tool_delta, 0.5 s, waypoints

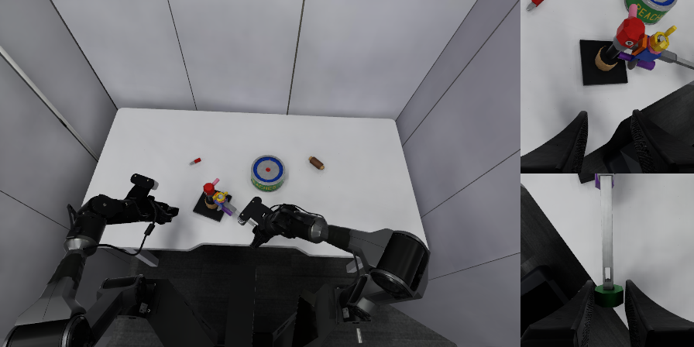R 21 837 279, -25 94 21, 60 -2 80, 25. L -245 758 310, 45 82 36, 86 -29 -42, 36. Camera 936, 2 87 49, 100 -2 0

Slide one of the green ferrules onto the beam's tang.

R507500501500500500475 L500500500500500500499
